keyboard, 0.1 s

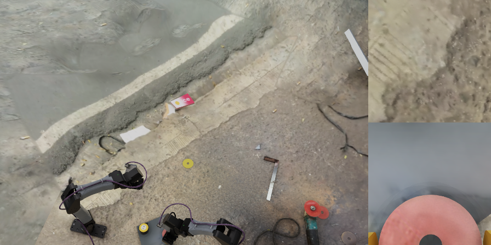R -87 1943 663, -44 88 17, 41 3 91, 68. L -298 1839 923, 6 86 50, 99 1 -14, 92. Camera 1995, 0 81 59, 100 0 0

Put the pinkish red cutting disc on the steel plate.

R> d1 f1 s1 x41
